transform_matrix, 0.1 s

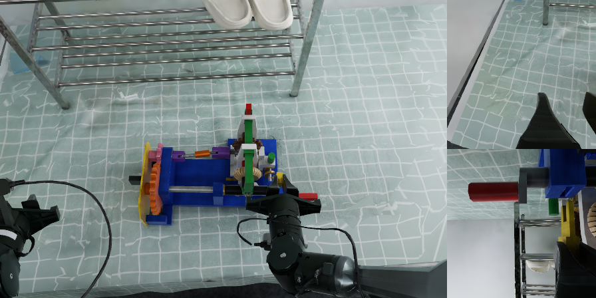R 259 -126 161, 86 -7 -51, 8 100 1, 12. L 203 351 263, 68 26 -69, 25 -96 -12, 39. Camera -8 -1 899, 43 -1 -90, -5 -100 -1
right matrix: -0.506 0.083 0.858 0.259 0.052 0.996 -0.066 -0.126 -0.861 0.011 -0.509 0.161; gripper: 0.012
left matrix: 0.694 0.247 0.676 0.203 0.087 -0.961 0.262 0.351 0.715 -0.123 -0.689 0.263; gripper: 0.039

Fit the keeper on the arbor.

right matrix: -0.499 0.080 0.863 0.260 0.043 0.997 -0.068 -0.124 -0.866 0.003 -0.501 0.160; gripper: 0.000
left matrix: 0.693 0.249 0.676 0.203 0.089 -0.961 0.262 0.352 0.715 -0.121 -0.689 0.263
